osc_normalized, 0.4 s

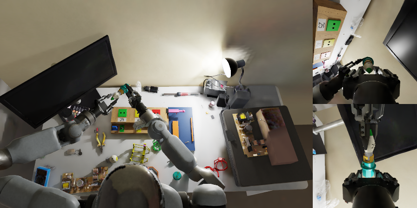R 610 85 239, 84 55 3, 15 -27 95, 34. L 545 134 263, 76 -58 -30, 62 50 61, 31. Camera -20 -39 1305, 44 -3 -90, -2 -100 2

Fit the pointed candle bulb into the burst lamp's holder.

[0.003, -0.004, 0.000, 0.000, 0.000, 0.000, 1.00, 0.009, -0.016, -0.007, -0.020, 0.027, 0.011, 0.00]
